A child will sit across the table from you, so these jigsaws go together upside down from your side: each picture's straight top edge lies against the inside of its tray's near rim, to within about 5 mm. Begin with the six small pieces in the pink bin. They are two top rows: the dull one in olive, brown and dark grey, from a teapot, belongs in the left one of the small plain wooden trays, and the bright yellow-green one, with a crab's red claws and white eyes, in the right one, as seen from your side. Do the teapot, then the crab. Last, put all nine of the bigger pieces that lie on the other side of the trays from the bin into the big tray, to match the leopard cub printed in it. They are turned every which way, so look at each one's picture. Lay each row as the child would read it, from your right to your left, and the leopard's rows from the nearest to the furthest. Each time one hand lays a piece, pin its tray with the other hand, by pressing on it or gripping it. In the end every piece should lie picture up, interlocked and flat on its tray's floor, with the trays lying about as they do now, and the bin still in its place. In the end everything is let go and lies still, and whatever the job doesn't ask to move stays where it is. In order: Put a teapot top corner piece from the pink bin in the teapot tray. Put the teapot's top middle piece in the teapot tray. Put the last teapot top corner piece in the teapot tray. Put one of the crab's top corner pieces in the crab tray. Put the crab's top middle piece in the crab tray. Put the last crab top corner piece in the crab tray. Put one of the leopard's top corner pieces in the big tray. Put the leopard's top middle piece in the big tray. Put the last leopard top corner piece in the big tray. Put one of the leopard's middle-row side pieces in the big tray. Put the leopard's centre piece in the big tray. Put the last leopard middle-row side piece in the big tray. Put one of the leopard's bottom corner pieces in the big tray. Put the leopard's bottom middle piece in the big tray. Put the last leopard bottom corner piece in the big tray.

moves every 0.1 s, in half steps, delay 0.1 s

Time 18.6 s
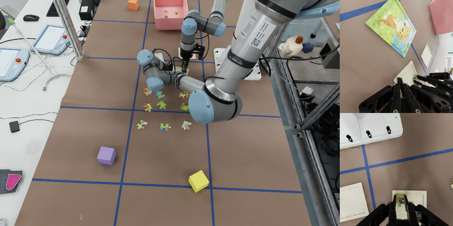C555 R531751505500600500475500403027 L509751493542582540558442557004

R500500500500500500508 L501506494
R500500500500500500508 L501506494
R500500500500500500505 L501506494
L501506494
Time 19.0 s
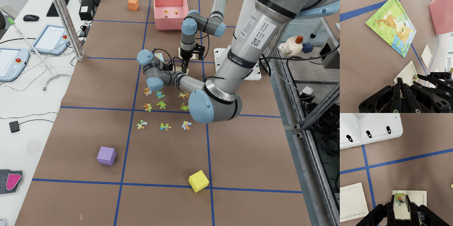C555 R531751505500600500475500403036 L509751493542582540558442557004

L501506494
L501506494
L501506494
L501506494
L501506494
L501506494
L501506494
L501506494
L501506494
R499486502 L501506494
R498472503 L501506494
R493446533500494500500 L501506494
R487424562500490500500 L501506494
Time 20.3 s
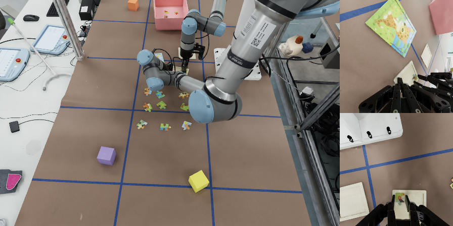C555 R530750505500600500475500403035 L509751493542582540558442557004

R477418616500472500500 L501506494
R469416660500458500500 L501506494
R461422695500442500500 L501506494
R458428716500432500500 L501506494
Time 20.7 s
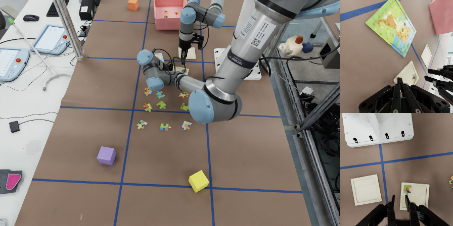C555 R528741516500600500485500401035 L509751493542582540558442557004

R456432727500426500500 L501506494
R456434731500422500500 L501506494
R455434733500422500500 L501506494
R456434736500420500500 L501506494
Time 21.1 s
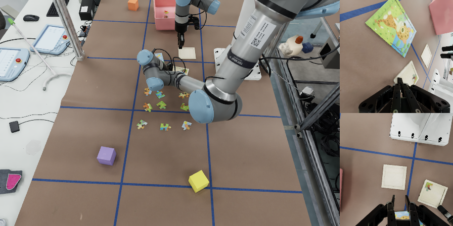C555 R522732542500600500514500401035 L509751493542582540558442557004

R456436736500420500500 L501506494
R456436736500420500500 L501506494
R456444736500420500500 L501506494
R456450736499420502500 L501506494
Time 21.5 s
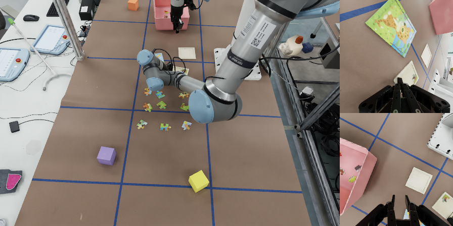C555 R516725570501600500546500411035 L509751493542582540558442557004

R455464737499420502500 L501506494
R454474739499420502500 L501506494
R454484742500420500500 L501506494
R454490742500420500500 L501506494
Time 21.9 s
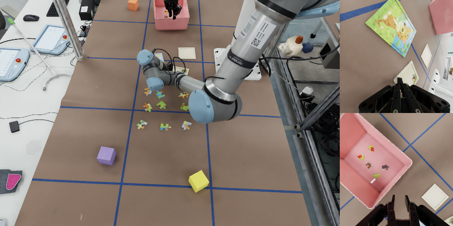C555 R510720599500600500572500431035 L509751493542582540558442557004

R455502740500420500500 L501506494
R455514740500420500500 L501506494
R461562711500424500500 L501506494
R468606683500426500500 L501506494
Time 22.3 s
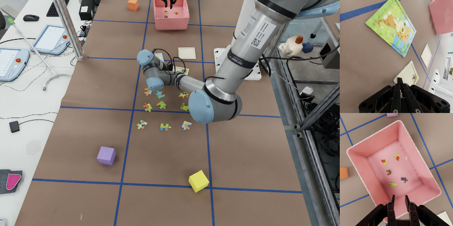C555 R504720627500600500591500459035 L509751493542582540558442557004

R478644629500442500500 L501506494
R488668584500456500500 L501506494
R495656548500472500500 L501506494
R501638526500484500500 L501506494
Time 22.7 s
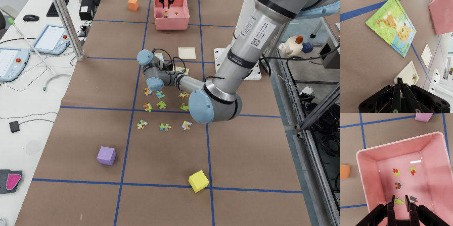C555 R501735644500600500599500483035 L509751493542582540558442557004

R502604513500492500500 L501506494
R501576505 L501506494
R503550502 L501506494
R502532501 L501506494
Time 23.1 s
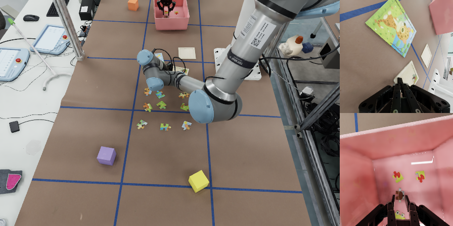C555 R501749647500600499599500488035 L509751493542582540558442557004

R503520499 L501506494
R503514499 L501506494
R503510499 L501506494
R502506501 L501506494
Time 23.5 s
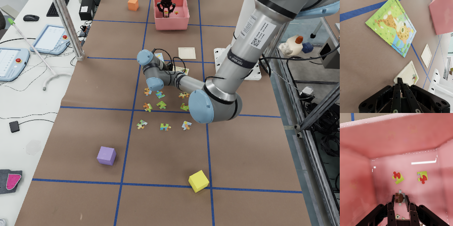C555 R501751647500600499599500488035 L509751493542582540558442557004

R502504501 L501506494
L501506494
L501506494
L501506494
L501506494
L501506494
L501506494
L501506494
L501506494
L501506494
L501506494
R500500500500500500490 L501506494
R500500500500500500490 L501506494
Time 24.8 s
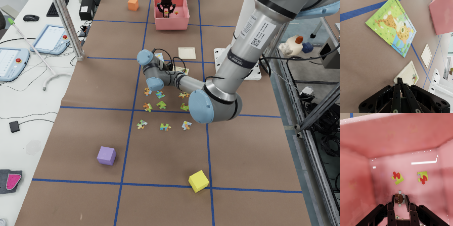C555 R501752647500600500599500489035 L509751493542582540558442557004

R500500500500500500490 L501506494
L501506494
R500500500500500500495 L501506494
L501506494
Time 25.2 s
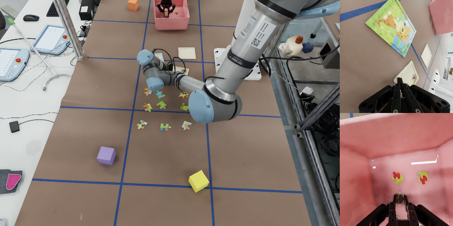C555 R501752647500600500599500489027 L509751493542582540558442557004

L501506494
L501506494
L501506494
L501506494
L501506494
L501506494
L501506494
L501506494
L501506494
R500486500 L501506494
R500474500 L501506494
R500436500 L501506494
R498402499 L501506494
R500358488500500500473 L501506494
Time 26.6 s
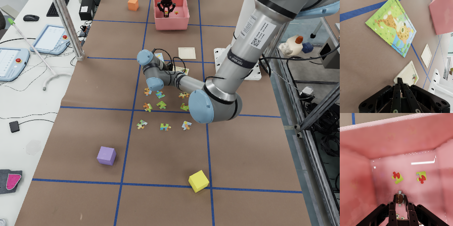C555 R501749647500600500599500489027 L509751493542582540558442557004

R503324479 L501506494
R512328435500502500490 L501506494
R520342394500504500490 L501506494
R528386348 L501506494
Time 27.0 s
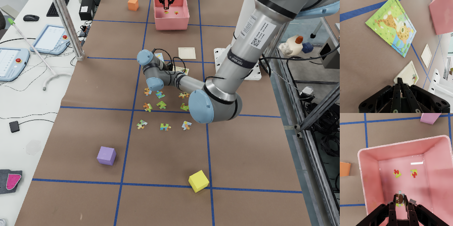C555 R501731644500600500599500488027 L509751493542582540558442557004

R535424312500506500490 L501506494
R539458289 L501506494
R543478275500506500490 L501506494
R544492269499506502490 L501506494
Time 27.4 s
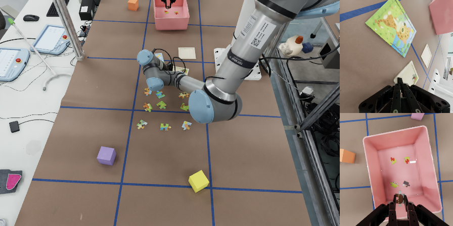C555 R505720623500600500599500486027 L509751493542582540558442557004

R546500265499506502490 L501506494
R546512265499506502490 L501506494
R546520265 L501506494
R545534267498506499490 L501506494
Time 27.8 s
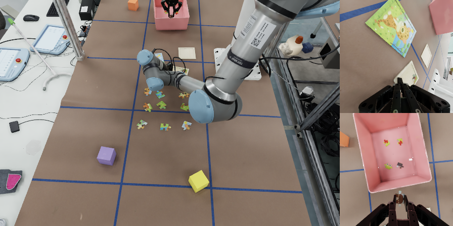C555 R510720596500600500599500484027 L509751493542582540558442557004

R544542269 L501506494
R544548269498506499490 L501506494
R545552272 L501506494
R545554272500506500490 L501506494
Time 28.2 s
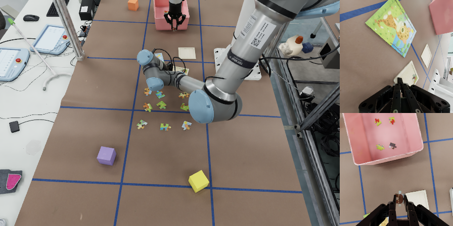C555 R515725568500600499598500482027 L509751493542582540558442557004

R545554272500506500490 L501506494
R545554272500506500490 L501506494
R544554269500506500490 L501506494
R544556269 L501506494
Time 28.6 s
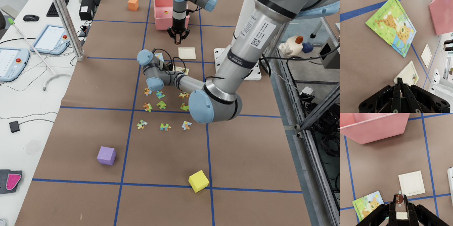C555 R520732541500600499598500479027 L509751493542582540558442557004

R544556269500506500490 L501506494
R541562290 L501506494
R538566311 L501506494
R529568355 L501506494
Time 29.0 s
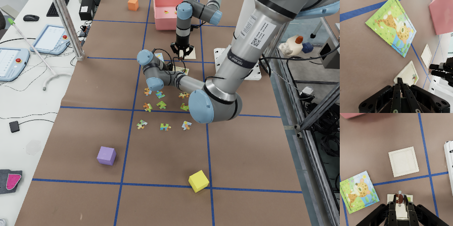C555 R525739515500600500597500477027 L509751493542582540558442557004

R523568393 L501506494
R514558432 L501506494
R510548459 L501506494
R506534478 L501506494
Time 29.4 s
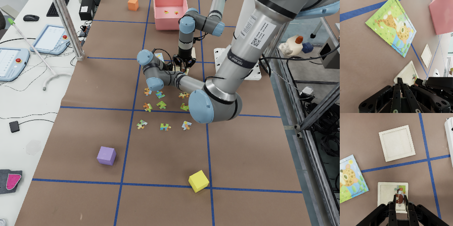C555 R528746501500600500597500476027 L509751493542582540558442557004

R503522488 L501506494
R502514492 L501506494
R501508494 L501506494
R500504496 L501506494
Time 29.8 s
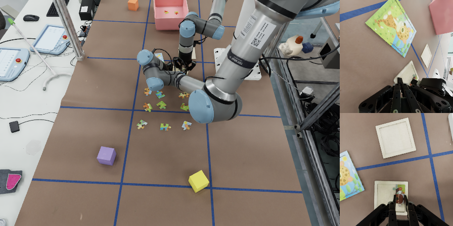C555 R528751499500600500597500476027 L509751493542582540558442557004

R500502496 L501506494
L501506494
L501506494
L501506494
L501506494
L501506494
